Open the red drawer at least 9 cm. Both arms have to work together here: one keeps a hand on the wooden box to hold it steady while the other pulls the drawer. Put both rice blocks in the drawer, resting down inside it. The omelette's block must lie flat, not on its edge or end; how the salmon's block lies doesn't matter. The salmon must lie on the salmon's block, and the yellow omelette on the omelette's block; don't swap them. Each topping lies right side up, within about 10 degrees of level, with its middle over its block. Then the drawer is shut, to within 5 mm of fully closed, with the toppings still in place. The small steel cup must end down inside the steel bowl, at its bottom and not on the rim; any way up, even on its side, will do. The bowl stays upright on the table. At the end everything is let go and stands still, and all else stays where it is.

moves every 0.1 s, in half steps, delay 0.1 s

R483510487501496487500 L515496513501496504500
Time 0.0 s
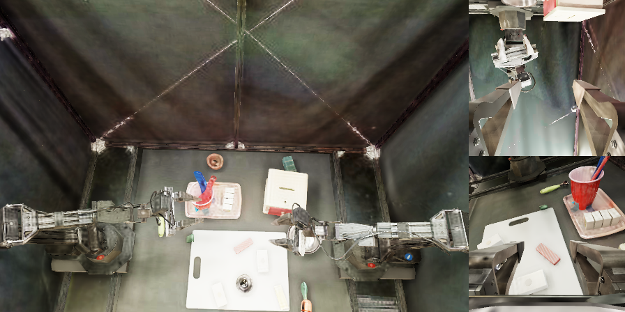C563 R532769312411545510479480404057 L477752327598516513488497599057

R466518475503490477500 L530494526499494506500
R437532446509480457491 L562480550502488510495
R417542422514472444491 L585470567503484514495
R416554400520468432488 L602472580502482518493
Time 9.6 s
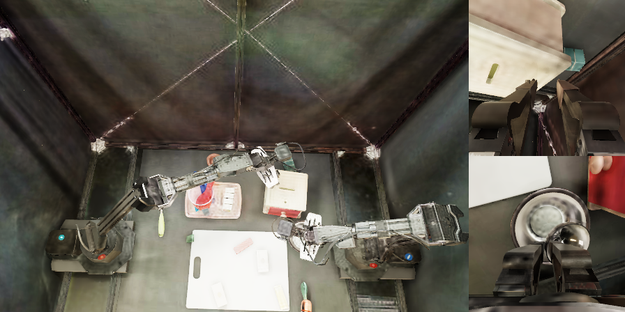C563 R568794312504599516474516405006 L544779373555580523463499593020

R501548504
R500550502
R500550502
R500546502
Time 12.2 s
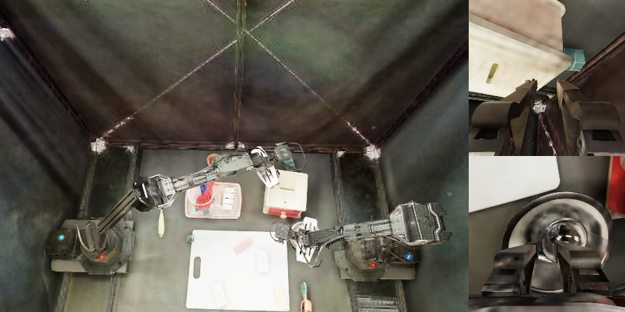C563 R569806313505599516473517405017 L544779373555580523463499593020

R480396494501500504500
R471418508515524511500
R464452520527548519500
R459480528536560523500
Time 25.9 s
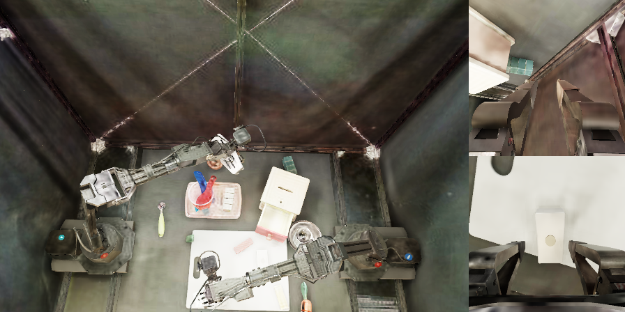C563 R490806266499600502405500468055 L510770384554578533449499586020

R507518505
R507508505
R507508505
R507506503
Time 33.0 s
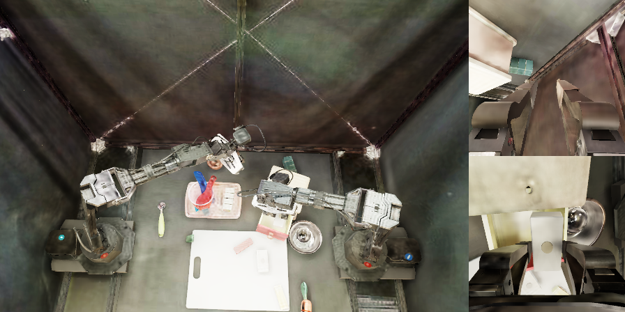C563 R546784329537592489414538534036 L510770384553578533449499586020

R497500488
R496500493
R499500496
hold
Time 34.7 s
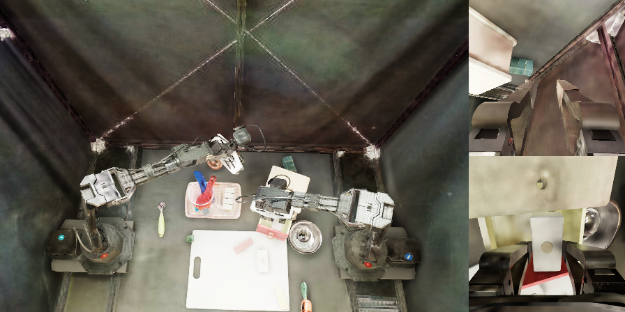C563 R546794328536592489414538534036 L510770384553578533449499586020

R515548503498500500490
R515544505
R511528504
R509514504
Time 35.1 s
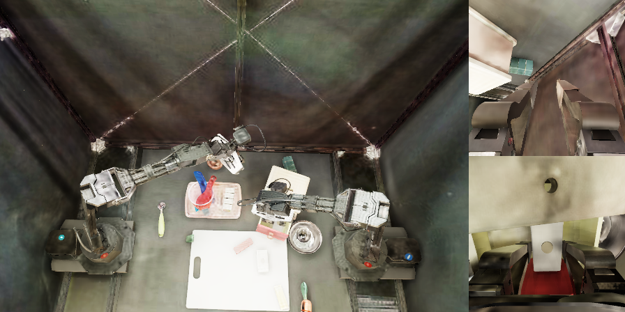C563 R547802327536593489414538534036 L510770384553578533449499586020

R507506505
R507504503
R505504505
R505504505
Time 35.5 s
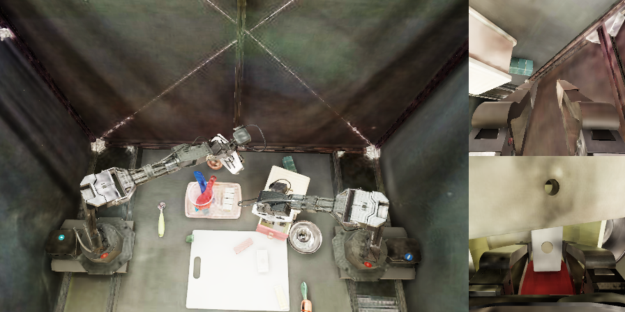C563 R547803327536593489414538533036 L510770384553578533449499586020

R505502503
R502500502
hold
hold
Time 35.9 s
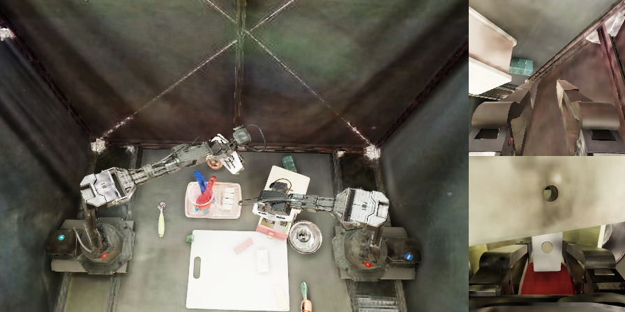C563 R548803328536593489414538533036 L510770384553578533449499586020

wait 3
R500500500500500500514
R500500500500500500508
R500500500500500500505
hold
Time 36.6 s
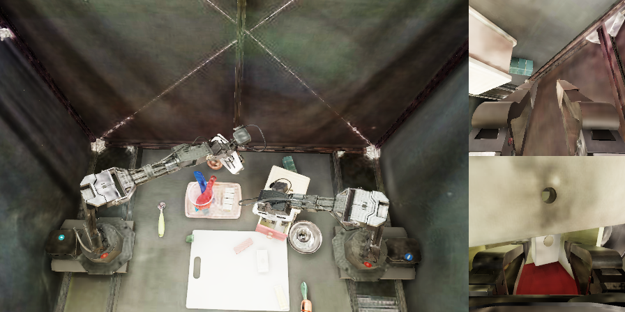C563 R548803328536593488414538533044 L510770384553578533449499586020

hold
hold
R494484501
R486468503
R480434504
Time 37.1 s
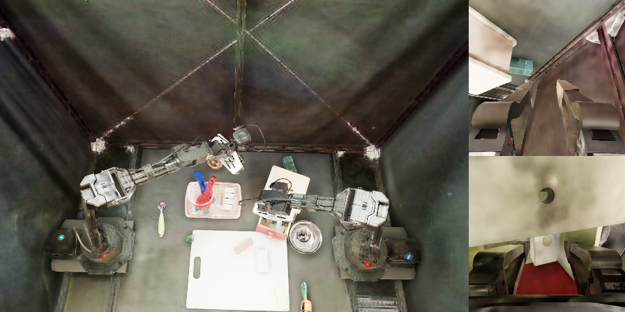C563 R548802328537592488414539533044 L510770384553578533449499586020

R475406506
R473376500
R474362494
R468370468503494512500
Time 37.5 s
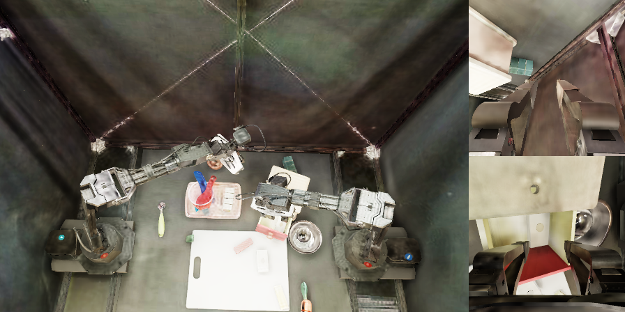C563 R546787328539591487415541533044 L510770384553578533449499586020

R464386440504488518500
R456460413504476528507
R451526400506468536507
R453578398507466539508
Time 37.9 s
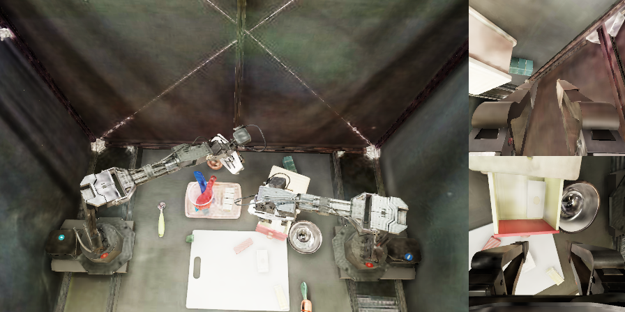C563 R540775319530595492409531526048 L510770384553578533449499586020

R455596399506466538500
R459598407506468536505
R460596413505470534500
R473584436503480524500
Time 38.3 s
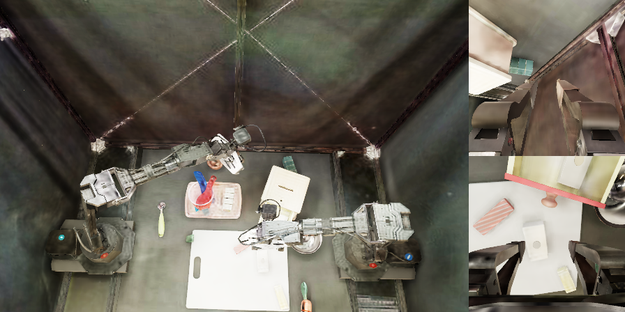C563 R532794301507600500400507504056 L510770384553578533449499586020

R480566457503486514500
R489538478501494506500
R496516491
R497504495
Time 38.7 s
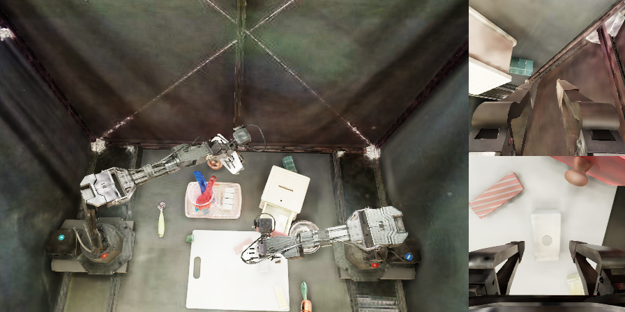C563 R530802296502600502400502499056 L510770384553578533449499586020

R499502494
R499502494
R499502494
R499502494
R499502496
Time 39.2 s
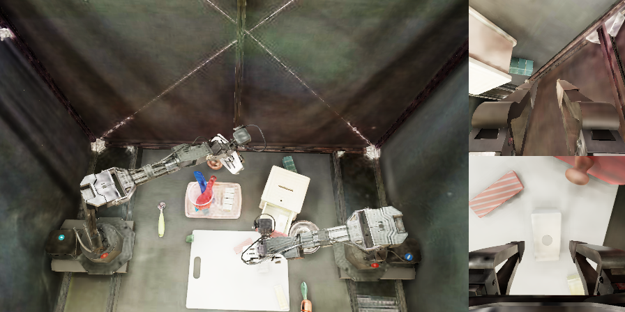C563 R530802295501600502400501499056 L510770384553578533449499586020

hold
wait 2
R498512500
R498524500500498502500
R500532500
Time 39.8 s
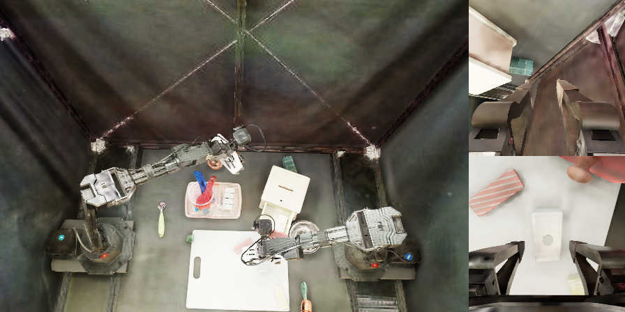C563 R529804295501600502400501498056 L510770384553578533449499586020

R500534500
R502522500
R502510500
R502504500
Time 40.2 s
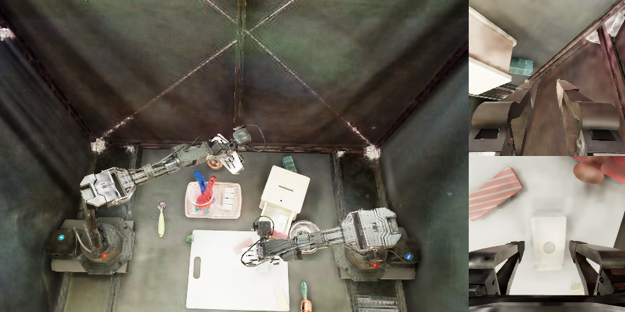C563 R529808295500600502400500498056 L510770384553578533449499586020

hold
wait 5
R502500502500498500471
R500500500500498500471
R500500500500500500482
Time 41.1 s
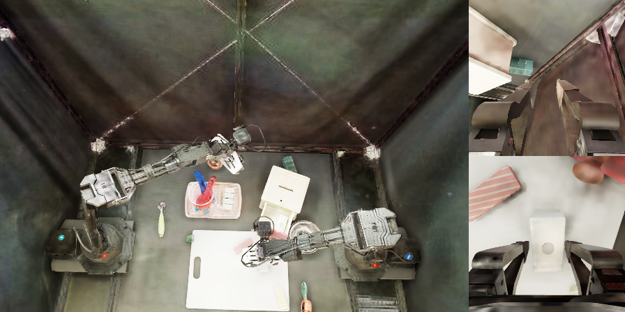C563 R530808295501600502400501497042 L510770384553578533449499586020

R500500500500500500489
R498498500500500500489
R498498500500500500489
R498476500
R498452502
R496404509
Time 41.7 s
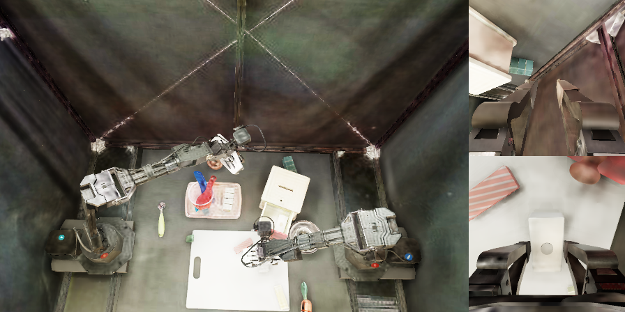C563 R531808295503600502400503497039 L510770384553578533449499586020

R494370518
R495366524
R496374528
R500392537500506508490
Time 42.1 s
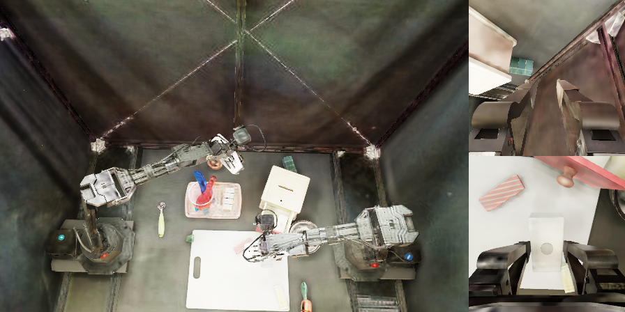C563 R531789297503600502400503496039 L510770384553578533449499586020

R502402545499510513490
R511436584499528531490
R518468619500546545490
R527498639499554551490
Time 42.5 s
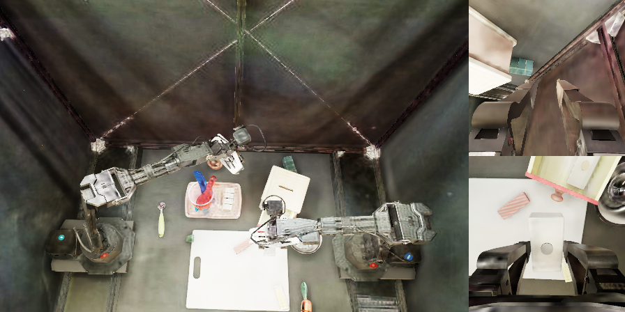C563 R533776307492600502400492505039 L510770384553578533449499586020

R529516639497556552490
R523528603499540539490
R515532568499526525490
R505524530501512512490
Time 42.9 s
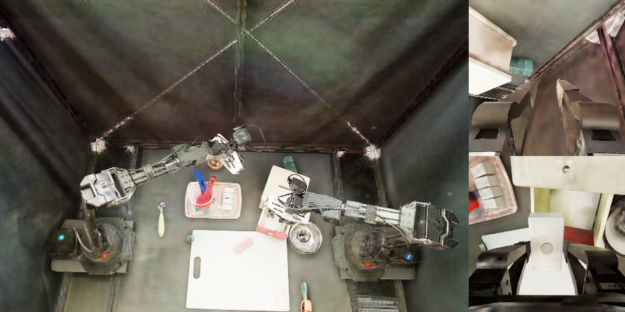C563 R538779328467594507411467533039 L510770384553578533449499586020

R501510512499506506490
R499502506
R501500506
R499498506
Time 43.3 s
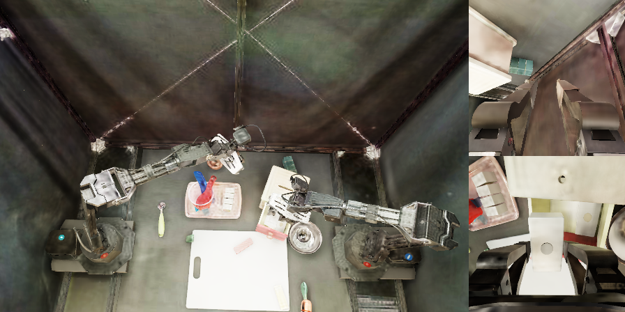C563 R538781330464593508414464535039 L510770384553578533449499586020

R499498506
R499498504
hold
hold
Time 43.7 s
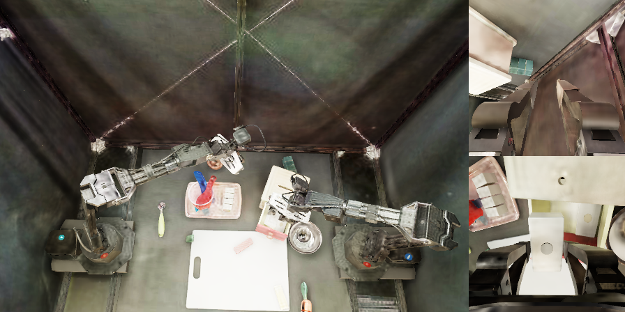C563 R538781330464593508414464536039 L510770384553578533449499586020

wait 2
R498508502
R498516502
R502516508
R506514509
R509510512
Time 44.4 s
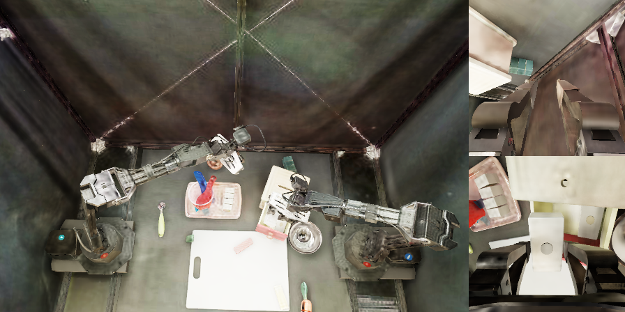C563 R538782331463592508415462535039 L510770384553578533449499586020

R509508512
R506508507
R505510503
R504508499
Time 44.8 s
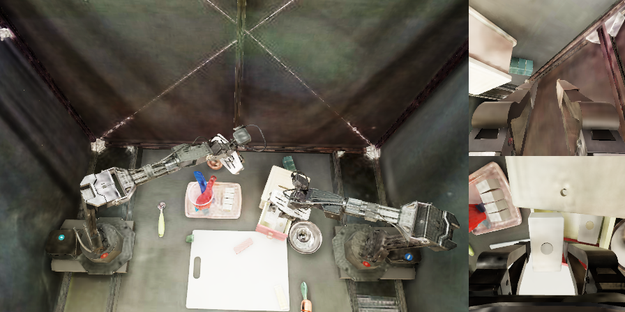C563 R538782333462592509415462536039 L510770384553578533449499586020

R504510499
R504508499
R504510499
R504506499
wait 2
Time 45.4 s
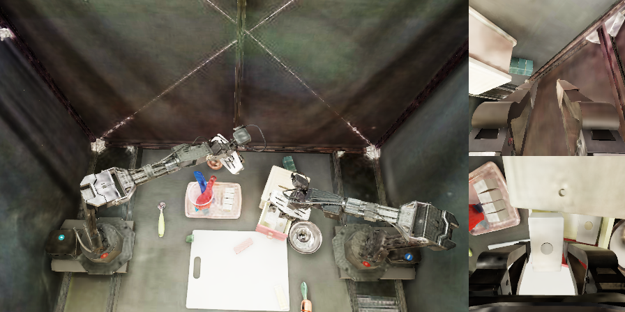C563 R539783333463593508414463536039 L510770384553578533449499586020

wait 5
R497502497
R496502491
R496500491505500497490
R498502492509500496490
R497500495511498495490
R497498497510498498490
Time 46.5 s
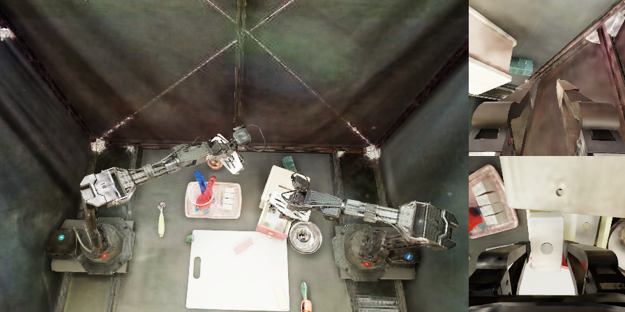C563 R539783333466593511414464536039 L510770384553578533449499586020

R497498495508498498490
R495496495
R495498497
R495498497
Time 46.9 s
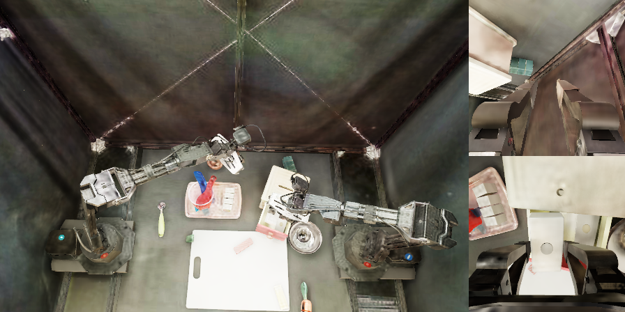C563 R539784333467593515413464534039 L510770384553578533449499586020

R495496497
R497496497
R497496497
R497498497
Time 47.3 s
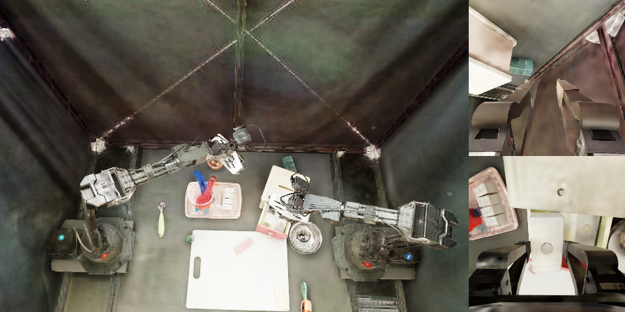C563 R539783333467593515413464534039 L510770384553578533449499586020

R497498497
hold
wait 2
R500514500
R500528500
